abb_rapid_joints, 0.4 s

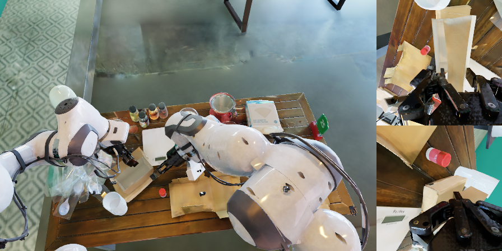R joints 45 24 -12 -127 80 124 -78, 376 138 96, -30 73 -62, -58 37 72, 0. L joints -72 -29 69 -147 12 132 37, 415 205 190, -7 -29 -95, 80 55 -23, 46. Camera 44 9 1053, 50 -2 -87, -7 -100 -2
T_ROB_R: MoveAbsJ [44.7,24.0,-12.5,-126.5,80.0,123.6,-78.1], vmax, fine, tool0;
T_ROB_R: g_MoveTo 0.0;
T_ROB_L: MoveAbsJ [-71.9,-29.1,69.5,-147.0,12.4,132.5,37.4], vmax, fine, tool0;
T_ROB_L: g_MoveTo 45.6;

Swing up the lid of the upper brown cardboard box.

T_ROB_R: MoveAbsJ [44.7,17.4,-12.7,-130.5,76.6,123.6,-74.3], vmax, fine, tool0;
T_ROB_L: MoveAbsJ [-71.7,-28.9,68.9,-147.2,12.4,132.3,36.9], vmax, fine, tool0;
T_ROB_L: g_MoveTo 5.7;
